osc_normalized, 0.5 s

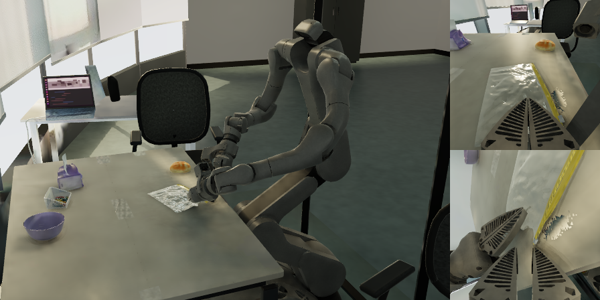R 439 82 29, 51 57 -64, -44 -47 -77, 30. L 513 49 19, 11 -83 -55, -99 -12 -2, 0. Camera 976 1682 834, -33 -88 -34, -94 35 0

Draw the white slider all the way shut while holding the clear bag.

[0.042, -0.090, -0.012, 0.000, 0.000, 0.000, 0.51, 0.000, 0.003, 0.000, 0.000, 0.000, 0.000, 1.00]
